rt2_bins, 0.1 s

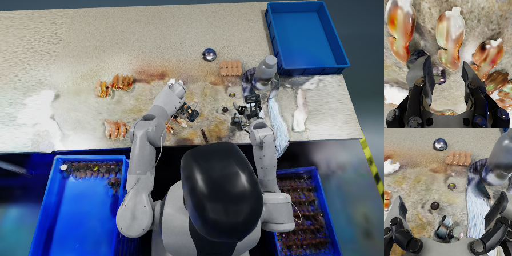R 555 -240 207, 96 15 -24, 15 -99 -3, 126. L 552 119 59, 0 0 -100, -81 59 0, 43. Camera -42 47 1202, 41 0 -91, -4 -100 -1

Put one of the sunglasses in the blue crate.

0 128 128 128 128 128 128 0 128 128 121 128 129 127 169
